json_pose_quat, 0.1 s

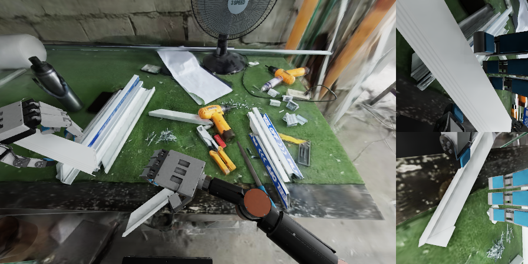R 433 -74 47, 3 9 -100, -81 -58 -7, 53, tips -100 -59 140, -110 -128 142, -82 -141 138, -57 -160 136. L 523 259 169, 8 -7 -99, 92 -39 10, 37, tips -103 49 143, -110 133 142, -73 132 134, -27 109 93. Camera 290 -193 582, 59 3 -81, 2 -100 -2
{"right": {"position": [0.433, -0.074, 0.047], "rotation": [0.045, -0.890, 0.454, 0.008], "gripper": 0.053, "thumb": [-0.100, -0.059, 0.140], "index": [-0.110, -0.128, 0.142], "middle": [-0.082, -0.141, 0.138], "ring": [-0.057, -0.160, 0.136]}, "left": {"position": [0.523, 0.259, 0.169], "rotation": [0.052, 0.833, 0.551, 0.012], "gripper": 0.037, "thumb": [-0.103, 0.049, 0.143], "index": [-0.110, 0.133, 0.142], "middle": [-0.073, 0.132, 0.134], "ring": [-0.027, 0.109, 0.093]}}

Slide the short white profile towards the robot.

{"right": {"position": [0.434, -0.075, 0.041], "rotation": [0.045, -0.889, 0.455, 0.008], "gripper": 0.056}, "left": {"gripper": 0.030, "index": [-0.111, 0.134, 0.142]}}
